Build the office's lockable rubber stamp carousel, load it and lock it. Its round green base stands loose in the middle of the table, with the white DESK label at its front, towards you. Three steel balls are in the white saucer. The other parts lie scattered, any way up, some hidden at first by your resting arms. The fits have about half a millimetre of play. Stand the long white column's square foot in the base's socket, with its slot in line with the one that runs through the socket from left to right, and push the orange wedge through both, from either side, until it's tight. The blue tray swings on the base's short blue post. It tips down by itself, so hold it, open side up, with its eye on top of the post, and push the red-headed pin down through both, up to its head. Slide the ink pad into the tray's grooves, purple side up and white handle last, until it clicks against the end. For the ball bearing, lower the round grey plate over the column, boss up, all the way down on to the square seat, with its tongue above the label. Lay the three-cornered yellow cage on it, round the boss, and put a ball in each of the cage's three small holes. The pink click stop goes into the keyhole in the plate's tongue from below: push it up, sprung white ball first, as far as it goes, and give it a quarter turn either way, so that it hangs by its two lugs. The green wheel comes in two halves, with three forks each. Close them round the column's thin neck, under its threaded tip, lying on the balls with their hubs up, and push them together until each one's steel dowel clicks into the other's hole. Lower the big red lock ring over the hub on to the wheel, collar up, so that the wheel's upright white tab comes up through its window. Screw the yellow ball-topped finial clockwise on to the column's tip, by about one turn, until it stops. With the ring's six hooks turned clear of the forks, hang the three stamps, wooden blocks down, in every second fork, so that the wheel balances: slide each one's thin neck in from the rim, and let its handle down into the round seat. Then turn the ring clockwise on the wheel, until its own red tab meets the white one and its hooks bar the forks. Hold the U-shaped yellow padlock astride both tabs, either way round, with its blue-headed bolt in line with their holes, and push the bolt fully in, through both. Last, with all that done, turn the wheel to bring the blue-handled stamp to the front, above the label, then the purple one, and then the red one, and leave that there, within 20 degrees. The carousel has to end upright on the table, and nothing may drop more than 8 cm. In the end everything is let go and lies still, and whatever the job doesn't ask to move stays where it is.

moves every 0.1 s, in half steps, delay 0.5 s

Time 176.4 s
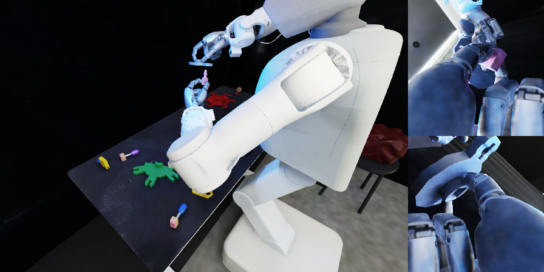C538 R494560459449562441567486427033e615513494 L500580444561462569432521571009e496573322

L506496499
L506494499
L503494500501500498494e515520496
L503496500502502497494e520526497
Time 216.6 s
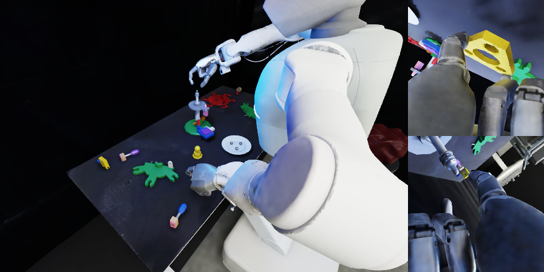C538 R492592473470581450588502452042e606533498 L497640363497586551400499497073e531545279

hold
hold
hold
hold
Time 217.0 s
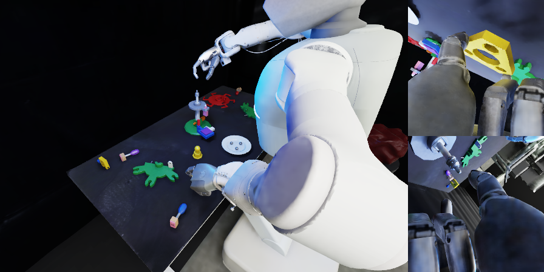C538 R498588481483581444594496465042e607531498 L497640363497586551400499497073e531545279

L496500505e493502502
L489500515501502498490e480504507
L477500528502506497490e464504516
L465498544502510497490e445504524
L456492560501512498490e432504535
L451484573501514498490e421498546
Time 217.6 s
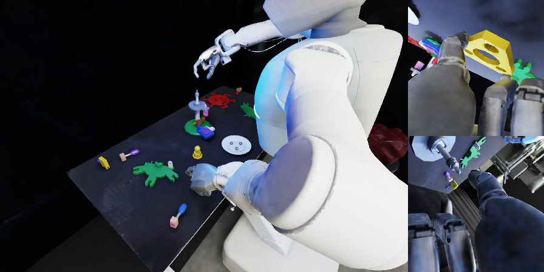C538 R499587482484581444594495466042e607531498 L497640364497586551400499497073e530545279

L446476587501516498490e413490558
L446466601501518498490e411484571
L446454614501518498490e414474581
L455444623500518500490e416460595
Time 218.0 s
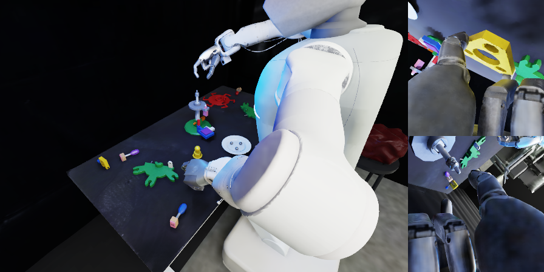C538 R499587482484581444594495466042e607530498 L492640371502586552400501502073e521546284

L457426632502518504490e427448603
L471418635500518503490e442440606
L485412635500520503490e456432607
L502408633500518503490e471428608
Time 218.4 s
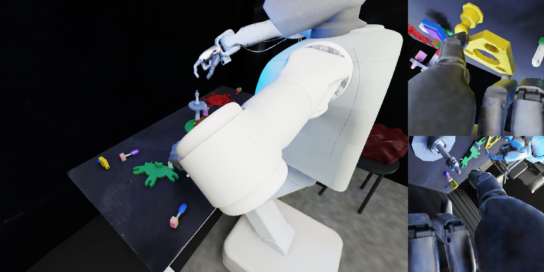C538 R499587482484581444594495466042e607530498 L480634390509585552401502513072e504543296

L517406626500516503490e488426605
L528410614498516503490e501426597
L536418603498516503490e512430588
L543428591499514502490e519438579
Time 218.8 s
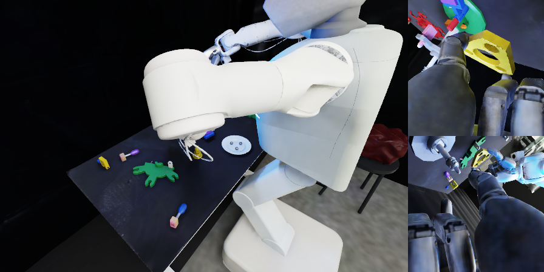C538 R499587482484581444594495466042e607530498 L472618418515585551403502526072e490532318

L544438575499510502490e523448567
L539452558499508502490e522458551
L529466541499506502490e517470537
L519480524e512482521
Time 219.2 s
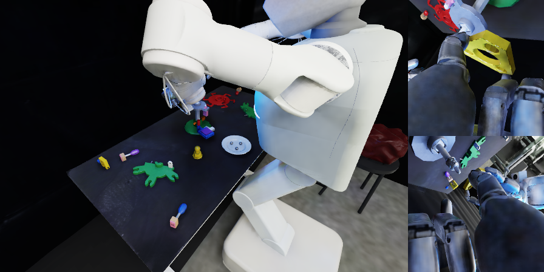C538 R499587482484581444594495466042e607530498 L476599443519585548407500537072e488518339

L508492509e504494508
hold
hold
hold
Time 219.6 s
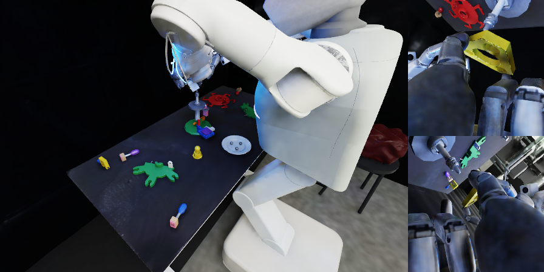C538 R499587482484581444594495466042e607530498 L484587458522586546410500544072e491507351

hold
L501512506
L505522511
L506526512
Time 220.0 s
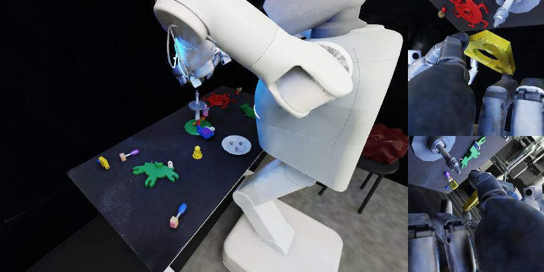C538 R499587482484581444594495466042e607530498 L486585460522586546410500544072e493506354

L506524512
L506524512e506500529
L508524513e506500532
L508524513
L504518508
L502518504
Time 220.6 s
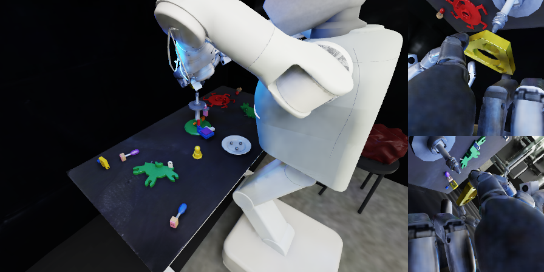C538 R499587482484581444594495466042e607530498 L487590462522586546410500544072e492508357

L500524503
L502526501
L502524501502502501490
L502514501e505500514
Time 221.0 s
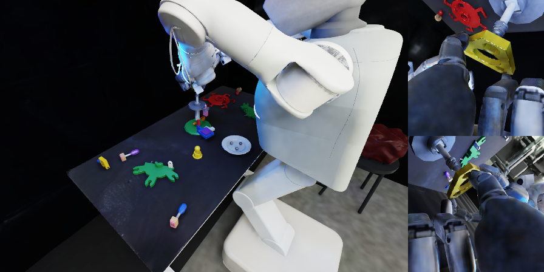C538 R499587482484581444594495466042e607530498 L488594464522586546410500544072e493509363

L500514500e505498514
L499514502
L500518500
L502516501
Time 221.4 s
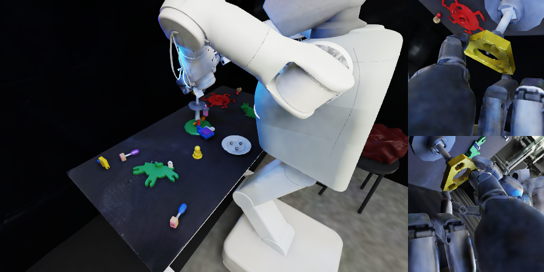C538 R499587482484581444594495466042e607530498 L488599465522586546410500544072e492511365

L502516501
L500514500
L500510500
L500508500
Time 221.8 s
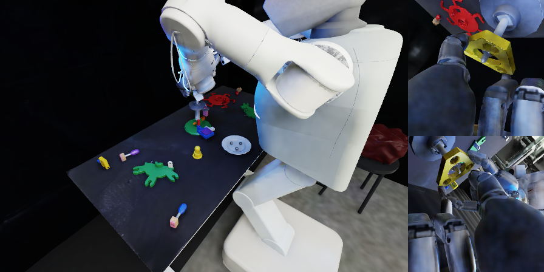C538 R499587482484581444594495466042e607530498 L488602465522586546411499545072e492512367

L500508500
L500510500
L500508500
L500508500
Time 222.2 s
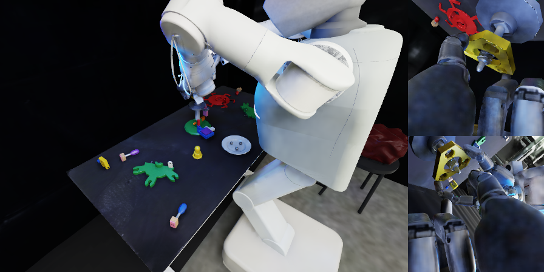C538 R499587482484581444594495466042e607530498 L488605465522586546411499545072e492514368

L502508501
L502508501
L500506500
L500506500
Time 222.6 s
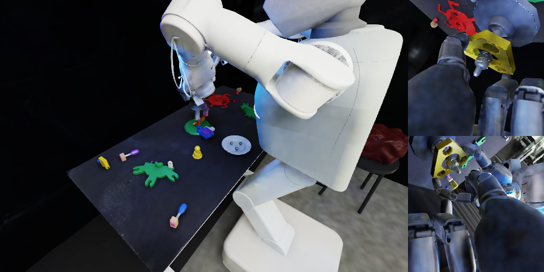C538 R499587482484581444594495466042e607530498 L488607465522586546411499545072e492515369

L500508500
L500508500
L500508500
L500506500
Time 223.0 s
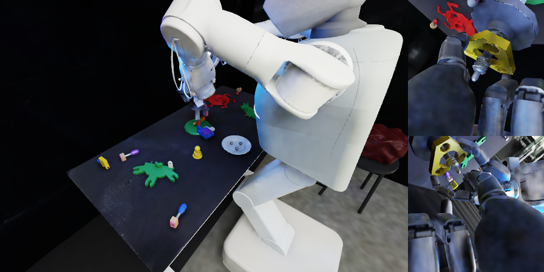C538 R499587482484581444594495466042e607530498 L488609465522586546411499545072e492516370

L502504501
hold
hold
hold
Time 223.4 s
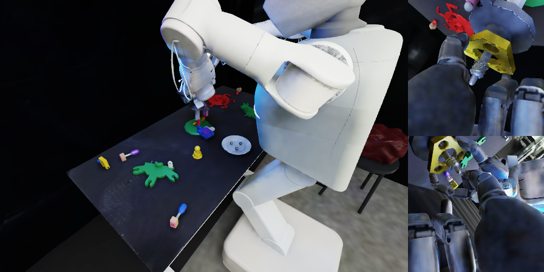C538 R499587482484581444594495466042e607530498 L488610465522586546411499545072e491517370

hold
L499504502
L500506500499498502490
L502508501
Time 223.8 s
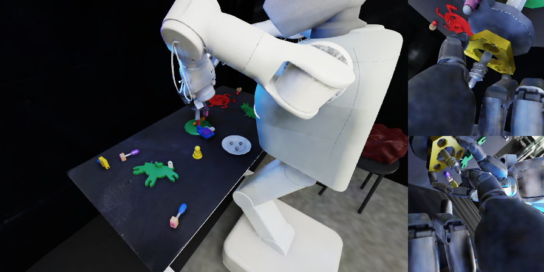C538 R499587482484581444594495466042e607530498 L488611465522586546411499545072e491518371

L502508501500500503490
L500506500
L500506500
L500508500
L500508500
L500506500
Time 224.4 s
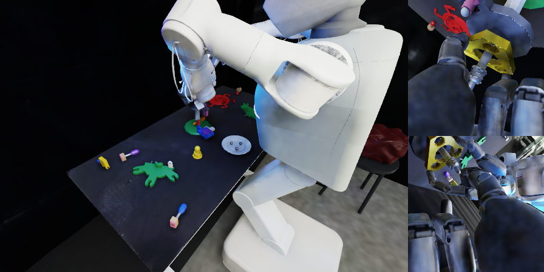C538 R499587482484581444594495466042e607530498 L488612465521586546410498544072e492518371

L500506500
L500508500
L500508500
L500508500
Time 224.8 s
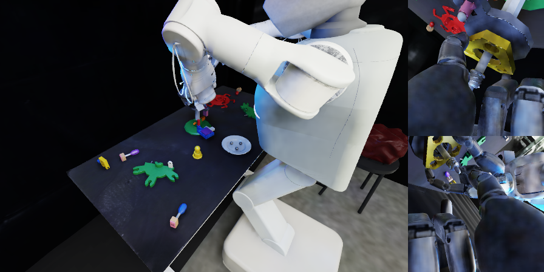C538 R499587482484581444594495466042e607530498 L488614465520586546410498544072e492519372

L500508500
L500506500
L500504500
L500506500
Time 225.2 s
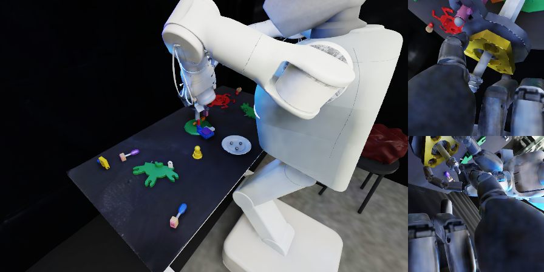C538 R499587482484581444594495466042e607530498 L488615465520586546410498544072e491520373

hold
hold
hold
hold
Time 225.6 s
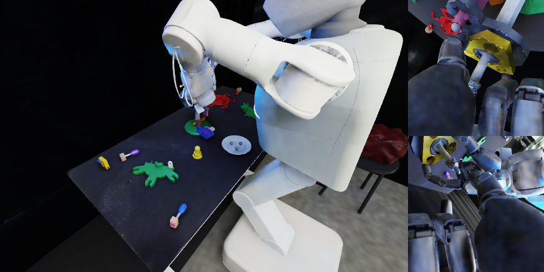C538 R499587482484581444594495466042e607530498 L488616465520586546410498544072e491521373

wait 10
L500500500500498500508
hold
hold
hold
hold
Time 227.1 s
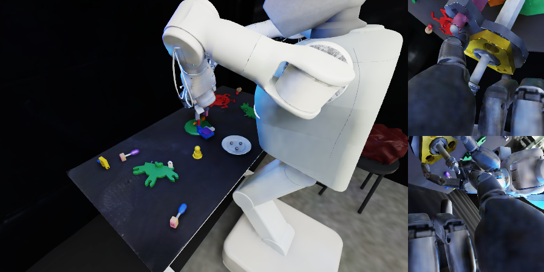C538 R499587482484581444594495466042e607530498 L488617465520586546410498544072e491522373

L500496497500500500517
L500494497500500500517
L494476488500500500508
L491460478
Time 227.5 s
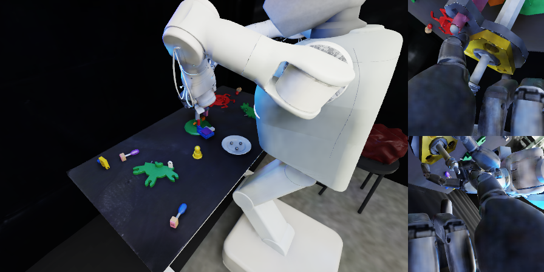C538 R499587482484581444594495466042e607530498 L488617465520586546410497544072e491521374

L501444476500508503496
L515436473499514504500
L530424470499522504490
L542418466499530504492
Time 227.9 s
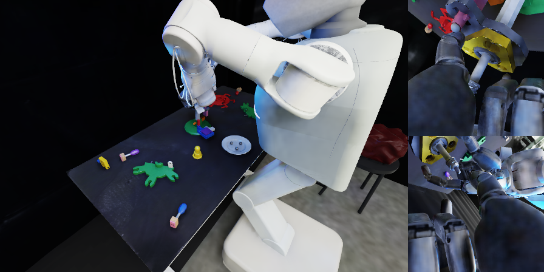C538 R499587482484581444594495466042e607530498 L488616464520586546410498544082e491520372

L544414468498530506489
L545414466498530506492
L545414466498530506488
L544414468498530506492
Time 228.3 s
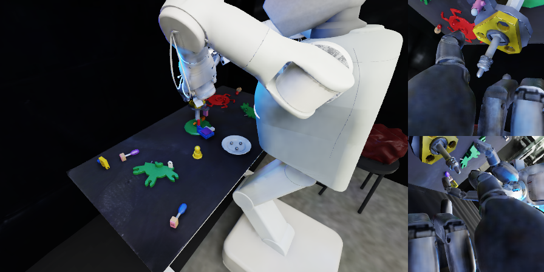C538 R499587482484581444594495466042e607530498 L490604459522587544414496551078e493510364

L546414467498532506489e517482423
L546414467498532506493e511498421
L545414466499530504488
L545414466499530504492
